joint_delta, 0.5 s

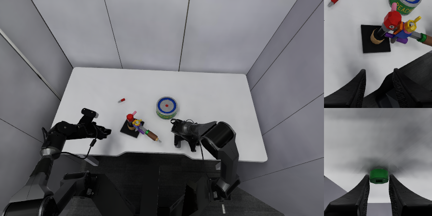R joints 41 114 -52 -29 61 -27, 229 -234 19, -1 -58 -81, 100 -2 0, 24. L joints 9 58 -33 -38 54 48, 215 230 178, 37 -44 -82, -40 -87 29, 36. Camera -89 -22 936, 50 -1 -87, 2 -100 2

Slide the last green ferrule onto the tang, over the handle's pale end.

R498370553550369484476 L500500500500500500499
